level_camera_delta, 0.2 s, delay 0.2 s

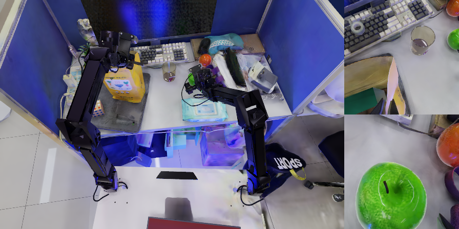R 125 890 716, -17 60 79, 90 -23 36, 87. L -177 657 638, 27 72 64, 93 -1 -37, 3. Camera 949, -1 87 49, 100 1 0

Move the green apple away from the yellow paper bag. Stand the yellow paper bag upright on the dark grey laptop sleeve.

R495514523501500500501 L500500500500500500497
